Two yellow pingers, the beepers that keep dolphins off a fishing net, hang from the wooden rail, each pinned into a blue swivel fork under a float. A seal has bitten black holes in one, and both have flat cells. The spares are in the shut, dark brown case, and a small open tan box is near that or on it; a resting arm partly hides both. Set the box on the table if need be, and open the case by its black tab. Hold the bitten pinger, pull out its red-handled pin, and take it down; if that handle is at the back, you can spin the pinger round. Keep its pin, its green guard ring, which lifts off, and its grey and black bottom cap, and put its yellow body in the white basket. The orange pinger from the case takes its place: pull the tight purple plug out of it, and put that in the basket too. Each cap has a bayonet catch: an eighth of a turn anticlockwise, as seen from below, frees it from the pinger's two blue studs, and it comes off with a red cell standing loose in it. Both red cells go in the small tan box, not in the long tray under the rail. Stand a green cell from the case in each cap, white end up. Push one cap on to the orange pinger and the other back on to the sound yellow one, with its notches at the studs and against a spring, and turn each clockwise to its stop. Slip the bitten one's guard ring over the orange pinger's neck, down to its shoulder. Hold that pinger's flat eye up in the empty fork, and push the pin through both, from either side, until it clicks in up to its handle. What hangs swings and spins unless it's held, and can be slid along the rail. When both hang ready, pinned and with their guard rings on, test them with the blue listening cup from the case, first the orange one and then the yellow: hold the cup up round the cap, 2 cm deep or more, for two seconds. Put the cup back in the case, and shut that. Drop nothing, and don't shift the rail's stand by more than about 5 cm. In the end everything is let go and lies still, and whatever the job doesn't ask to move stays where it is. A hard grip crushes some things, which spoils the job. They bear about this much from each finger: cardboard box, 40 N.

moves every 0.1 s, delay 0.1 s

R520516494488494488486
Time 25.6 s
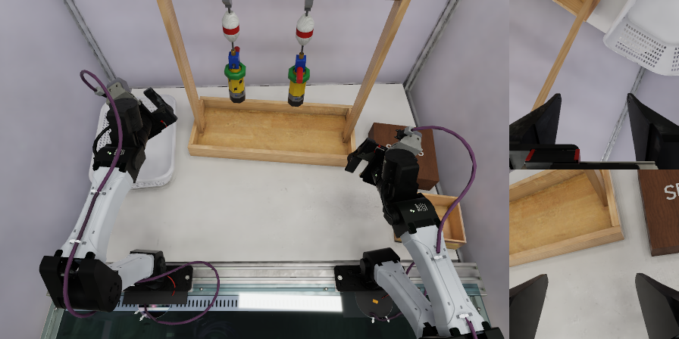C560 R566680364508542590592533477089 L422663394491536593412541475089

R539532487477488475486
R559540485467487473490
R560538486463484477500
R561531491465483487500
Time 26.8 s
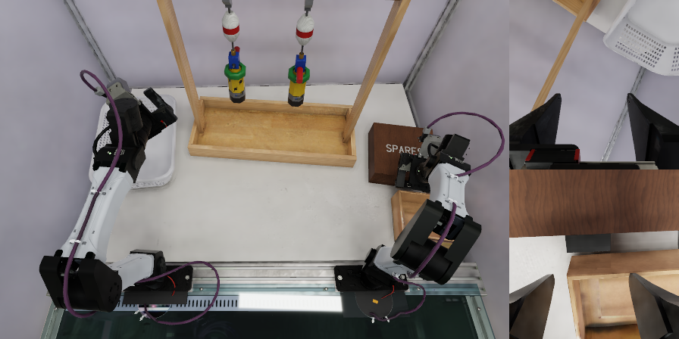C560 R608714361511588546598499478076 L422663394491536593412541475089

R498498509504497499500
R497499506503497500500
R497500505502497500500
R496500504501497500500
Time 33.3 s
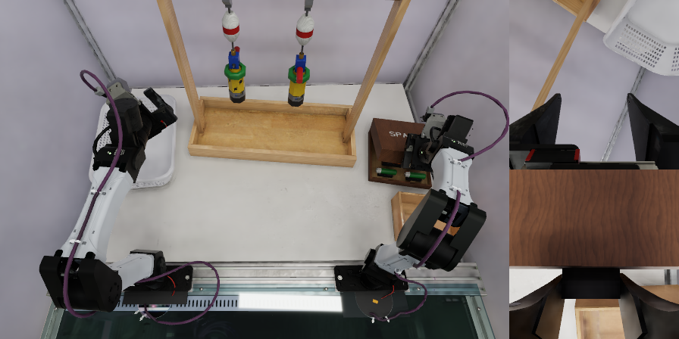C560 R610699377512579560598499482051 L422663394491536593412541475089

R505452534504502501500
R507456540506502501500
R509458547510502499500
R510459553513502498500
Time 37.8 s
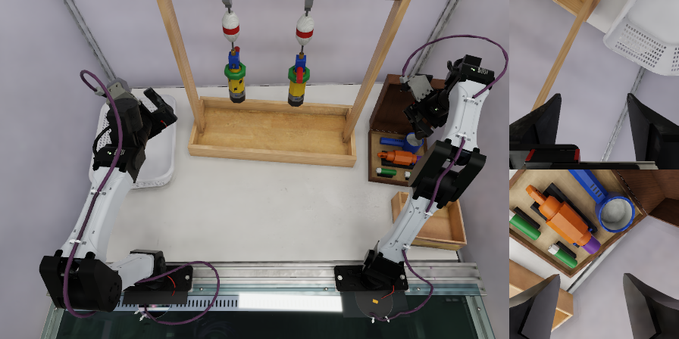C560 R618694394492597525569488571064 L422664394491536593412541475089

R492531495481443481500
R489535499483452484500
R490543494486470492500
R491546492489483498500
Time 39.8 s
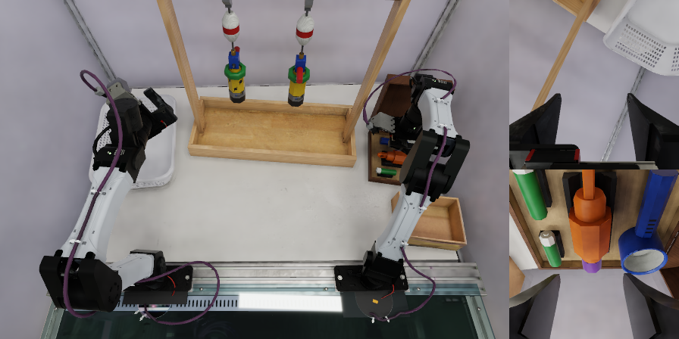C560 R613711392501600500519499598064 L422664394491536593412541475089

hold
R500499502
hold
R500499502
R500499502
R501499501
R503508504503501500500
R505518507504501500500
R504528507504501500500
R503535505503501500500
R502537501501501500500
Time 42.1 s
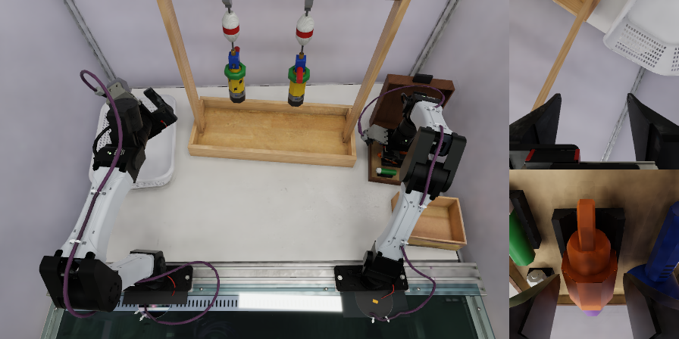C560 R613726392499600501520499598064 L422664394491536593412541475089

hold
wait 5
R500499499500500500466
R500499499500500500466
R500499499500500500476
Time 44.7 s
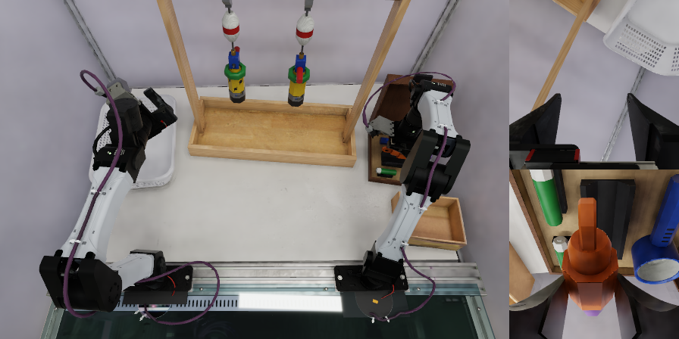C560 R611707387498600498522502598045 L423664394492535593412542477079

R444433503530515512490 L569471478539550494476
R429443512538517518490 L571465473542554497500
R417454512541516526490 L568467470541554502500
R414456516543514531490 L567474466540554506500
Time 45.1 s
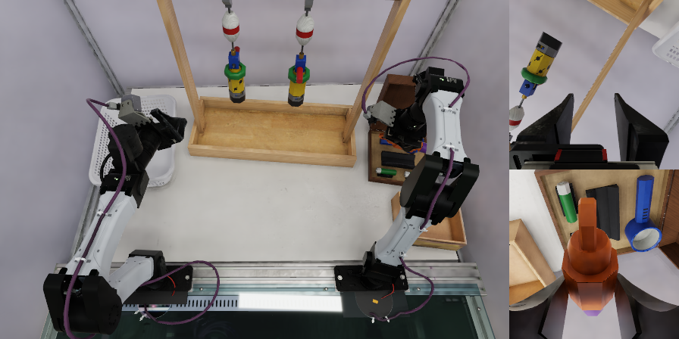C560 R594689382490596526536479591044 L441664387536507593418549529055

R413455520542510536490 L566481461538555509500
R413453521541506540490 L565487459538556512500
R412449520537500543490 L561492460537555513500
R410447517534495544490 L558496461537554514500
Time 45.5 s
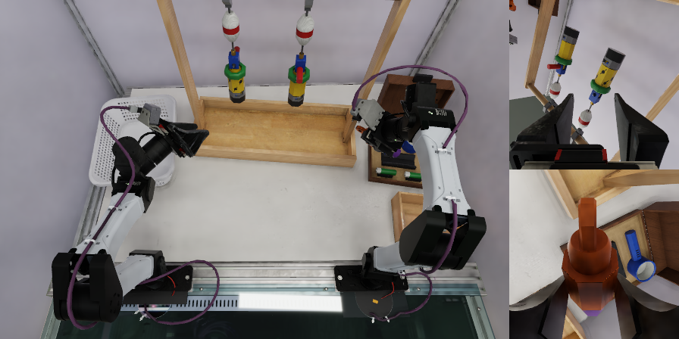C560 R571680380468576557554465577044 L458663380576487563442531576055

R410443514529489545490 L554497468533547511500
R409442511525484545490 L551494476531541508500
R410441507519478544490 L547485488526531503500
R411440503516474543490 L544484497520523499500
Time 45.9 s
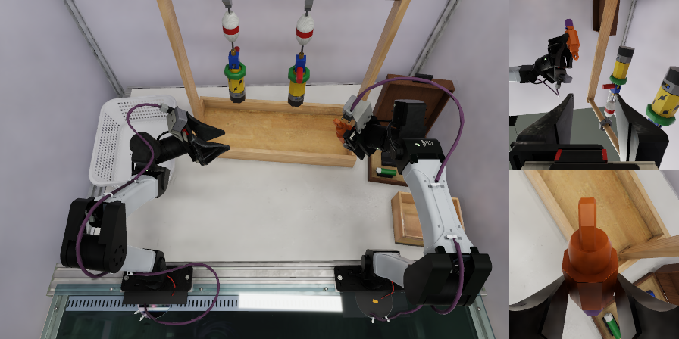C560 R548672379440547565560474575044 L475666374596484521480507598055

R412440499511469540490 L542487503512517496500
R413441494508466538490 L541491507506513495500
R415443492504462533490 L528495506502508496500
R416449489501459529490 L515496503500504498500
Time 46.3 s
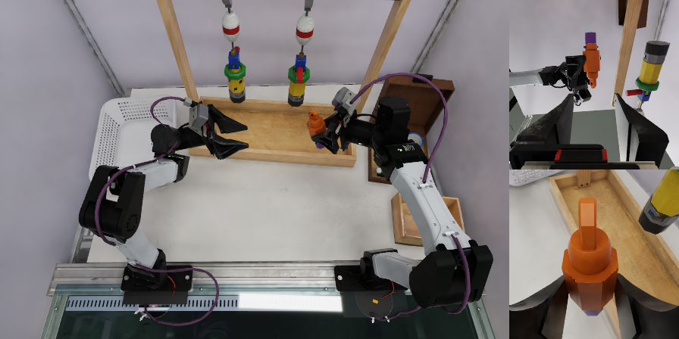C560 R524661378413519546545492589044 L488666376598480503497499600055

R419457492500460523490 L504494502
R422456497502462519490 L501493503
R446457498507472514490 L501493503
R469463496509482510490 L501494504
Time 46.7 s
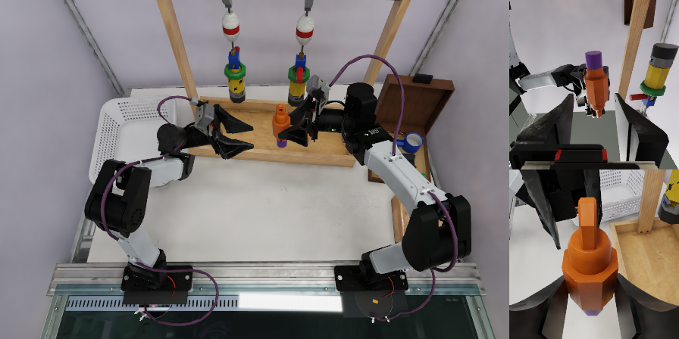C560 R501658378401506513514509599044 L489666375598480502498499600055

R488470494510490507490 L501494503
R493472495511494506490 L500494504
R494475498511496505490 L500495503
R494477499511496504490 L500497503
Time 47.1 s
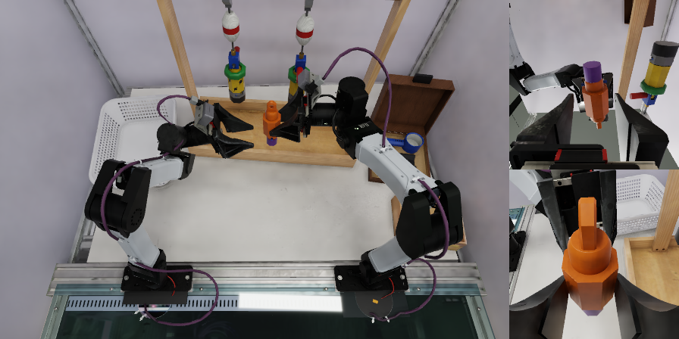C560 R500655377400503508508509599044 L489664376598479502498498600055

R495480500510497504490
R495486500508498503490
R497495500504499501490
R498500501
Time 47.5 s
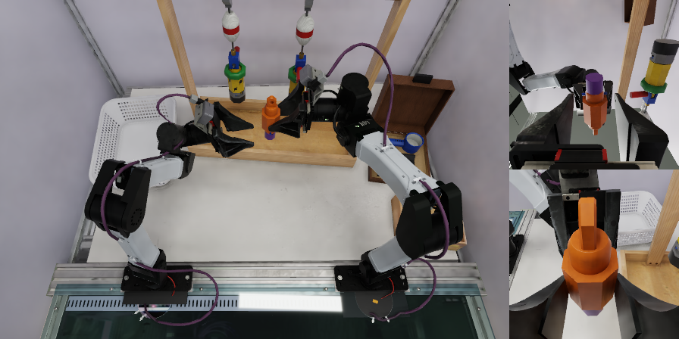C560 R498650376400499505505500600044 L489664376598479502498499600055

R499502503
R500503503
R500504503
R500505502
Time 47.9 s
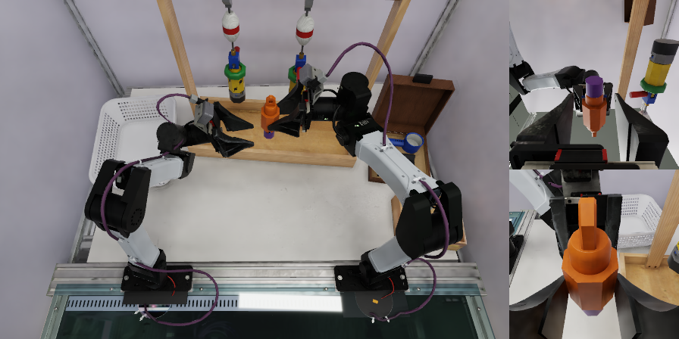C560 R498649376400499504504499600044 L489664376598479502498499600055

R500504501
R500503501
R500503500
R500502500
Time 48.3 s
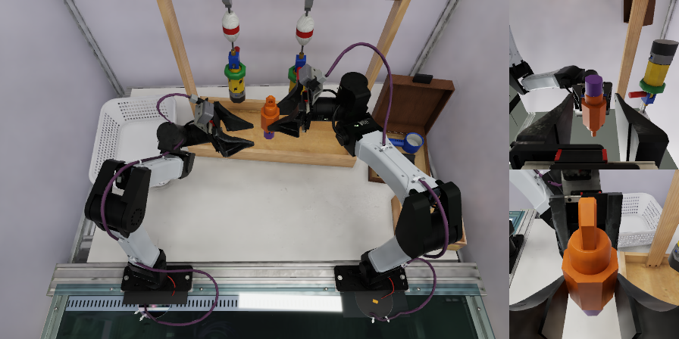C560 R498650377400499504504500600044 L489664376598479502497499600055

hold
hold
hold
hold
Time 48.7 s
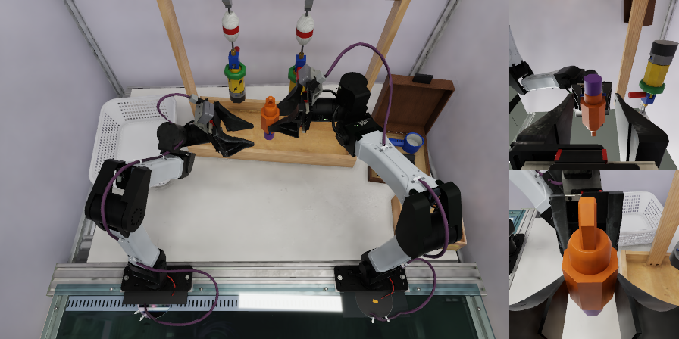C560 R498650376400500504504501600044 L489664376598479503497500600055

L508500502
L516501505500498500500
L523501505
L527501503
L526500501501500500500
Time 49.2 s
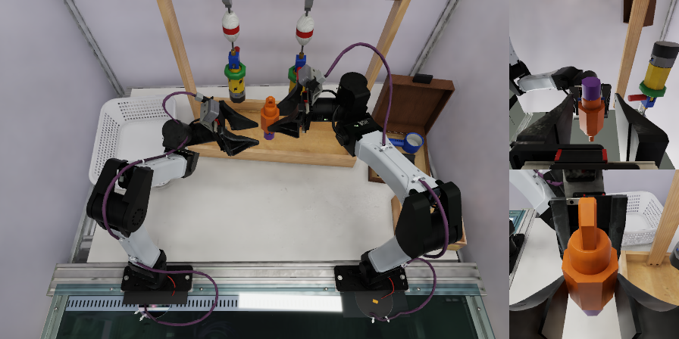C560 R498650376400500504504501600044 L495664377598479503497501600055

L525498500502500500500
L517499500
L509500500
L503500501
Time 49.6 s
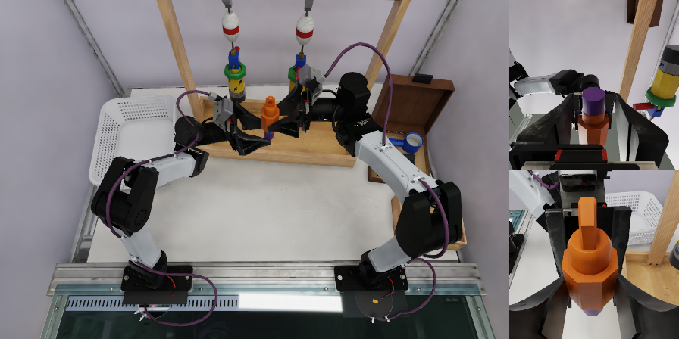C560 R498650377400500505505501600044 L501663376598479502498501600055

hold
hold
L501499499503500500500
hold
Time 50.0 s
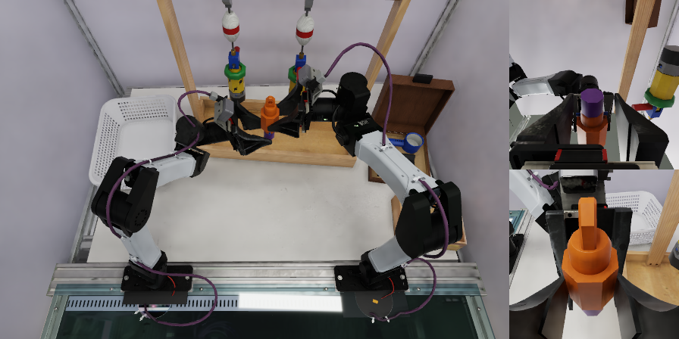C560 R498650377400500505505501600044 L501663377598479503497501600055

hold
hold
hold
hold
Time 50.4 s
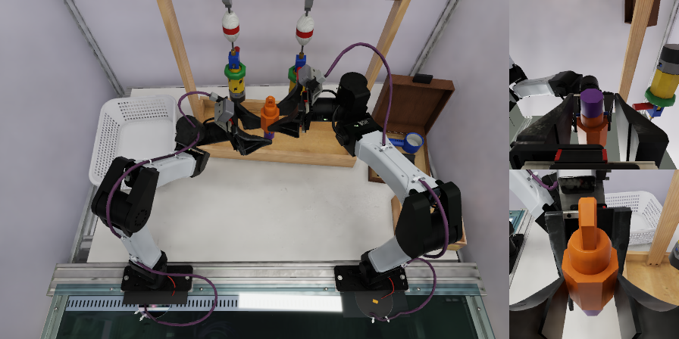C560 R498650377400500505505501600044 L501663377598479503497499600055

hold
hold
L499499499500501500460
L499499499500501500460
L500499499500501500471
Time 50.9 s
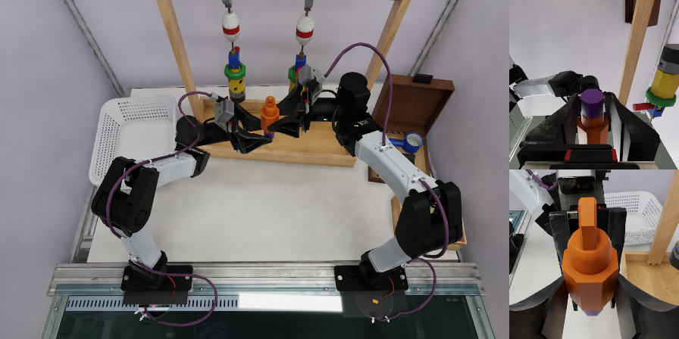C560 R498650377400500505505500600044 L501663377598479503497499600028

L499499500500500500487
L499499499500500500487
L499500500500500500487
hold
L499499500
R500496500502500501490 L500505499498501501490
R500491500505500502490 L501510499496502503490
R501486499507500503490 L501516498494503504490
R501481499509500504490 L501521498492503505490
R501477499511500504490 L502528497490504507490
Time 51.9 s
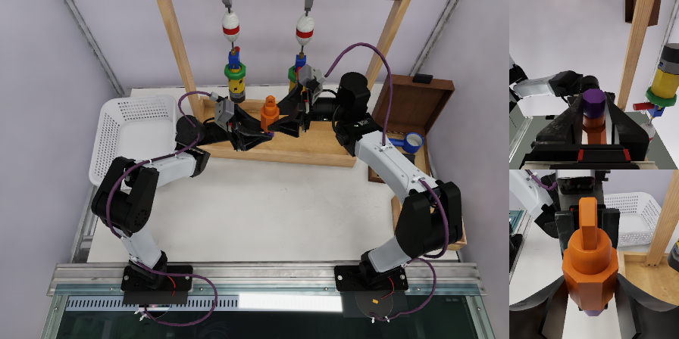C560 R498650377400499505505499600044 L501663377598479503497499600028

R501473498512500505490 L502534497488504508490
R501469498514500505490 L503539497486504509490
R502465497515500506490 L504543497484505509490
R502467497514500505490 L503540496486505509490
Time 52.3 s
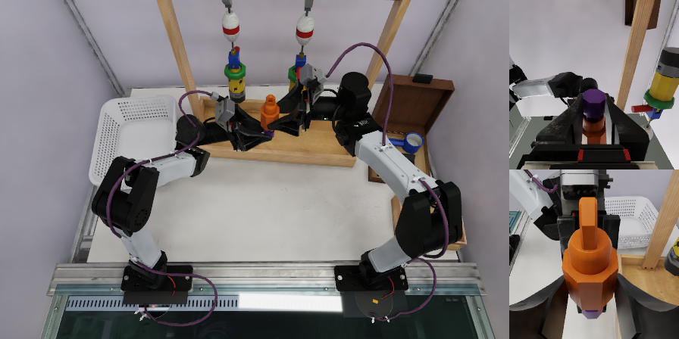C560 R498648377400497505505494600044 L501667377598483502499505600028

R502472496511500504490 L502529495490503506490
R502479496507500503490 L501516494494503504490
R502484497505500502490 L500512494496502503490
R502486497504500502490 L500511494497502502490
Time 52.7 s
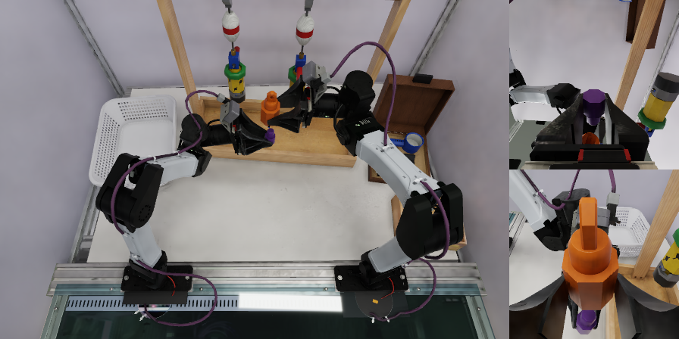C560 R498644377400495505505488599044 L502672377599486501500511599028

R502487497504500501490 L500510494497502502490
R502487497503500501490 L500509494
R501490498 L500508495
R501495499 L500506497
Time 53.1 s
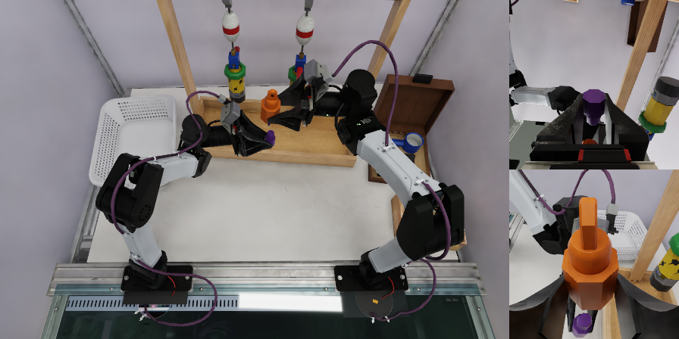C560 R498640376400493504505484599044 L502674376599488500501513599028

R500502500 L500503499
R500505502
R500505502
R500505501
R500505502
R500505501
R500505501
R500505501
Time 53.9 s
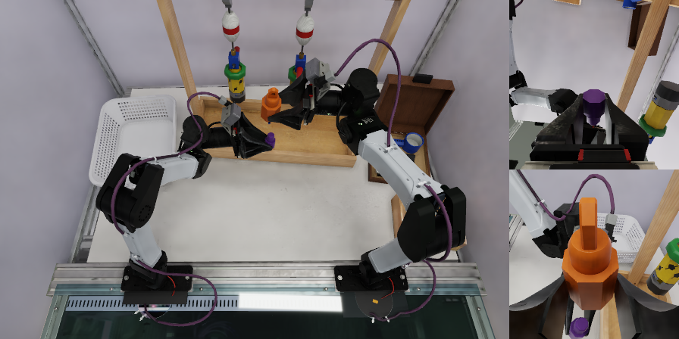C560 R498639376400493504505484599044 L502674376599488500502514599028

R500504501
R500504501
R500503501
R500503501
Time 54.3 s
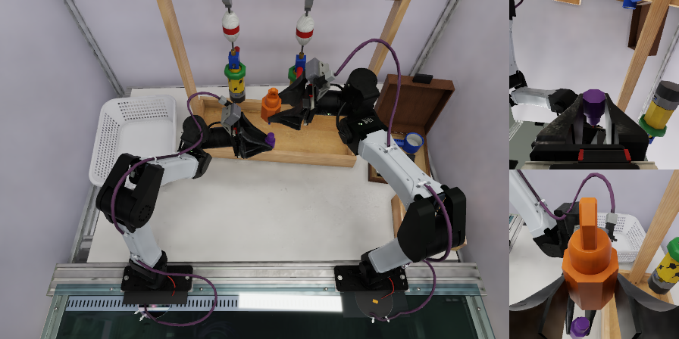C560 R498640376400493504505484599044 L502674376599488500502514599028

R500503501 L476516510494483510490
R500503501 L451532519488466520490
R500503501 L430532518489457527490
R500503501 L418518519496455530490
R489519510500514504490 L415515515496459533490
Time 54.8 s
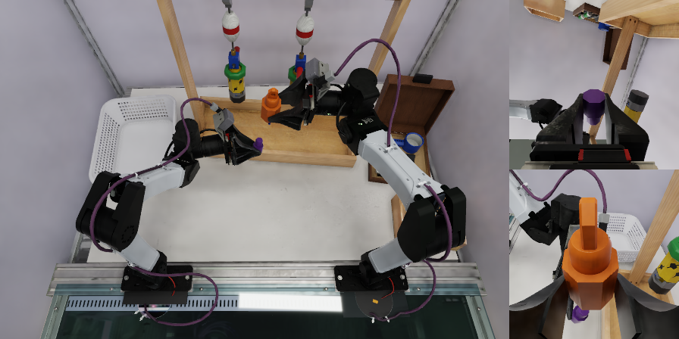C560 R498640376400493504505484599044 L488679378595507530469519593028

R479535519500527509490 L415523509491462535490
R469555518497533509490 L414528505483465534490
R466553513498534509490 L414521503480466532490
R469543513502534509490 L413509502477466527490
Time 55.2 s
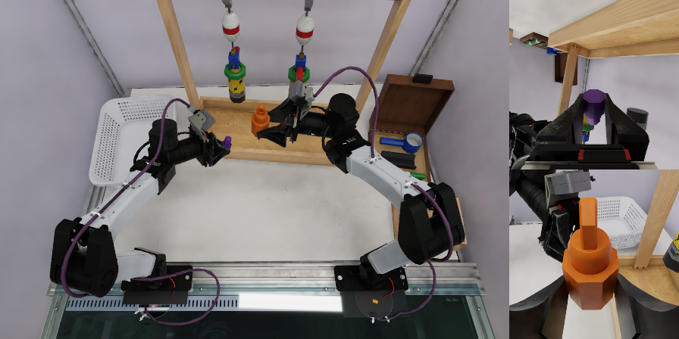C560 R489662376403495523524497597044 L464685381572538558434513574028

R470542515503534509490 L413502499475466523490
R469548515502532507490 L412501495470464519490
R469550513502531506490 L411503492466462517490
R470544510504527506490 L411507490462461515490
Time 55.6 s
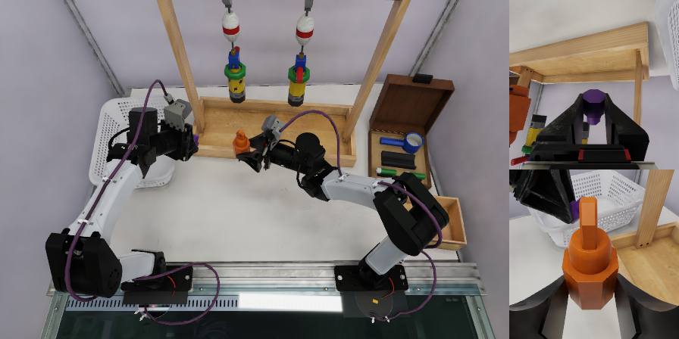C560 R476686375411501546546502589044 L439685383540565564411511544028

R471538508506523507490 L411508487459461514490
R475535509507516507490 L413505490461462513490
R478533510508510508490 L415501494464465513490
R483521513509506509490 L425509504473471510490
